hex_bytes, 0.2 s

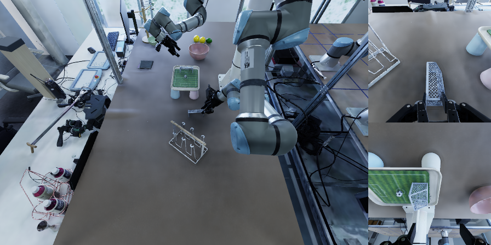R -42 779 1245, 70 71 -4, 6 0 100, 88. L 128 933 776, -60 80 2, 4 1 100, 37. Camera 1004, -1 81 58, 100 1 0

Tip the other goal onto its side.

80080080080080080000080A85C7637FC62D7FFFED
